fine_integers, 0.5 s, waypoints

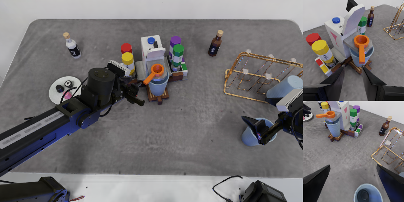R 233 -289 223, 64 46 -62, 58 -81 0, 90. L 348 68 179, 70 -47 -54, -56 -83 0, 34. Camera -1 -3 726, 46 2 -89, 2 -100 -1
23296,-28947,22288,-24811,-8001,-12118,8956,34838,6755,17864,24248,-7390,13251,3384

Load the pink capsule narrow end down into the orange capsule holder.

23294,-28946,22282,-24811,-7987,-12094,8972,35595,21126,13764,29367,-2332,9320,4352
